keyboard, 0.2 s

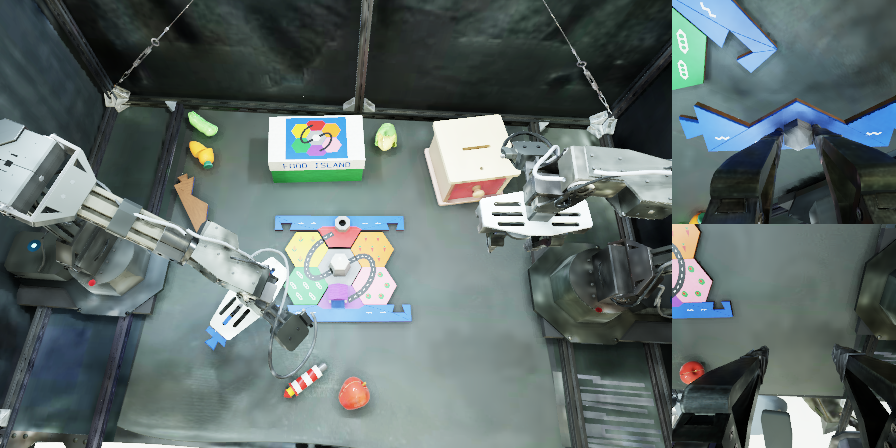R 283 656 258, 0 100 0, 100 0 -1, 50. L -161 819 207, -22 97 8, -61 -8 -79, 22. Camera 890, 1 91 41, 100 -1 0

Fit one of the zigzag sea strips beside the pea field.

L> d13 f1 w22 i1 q8 j1 x22
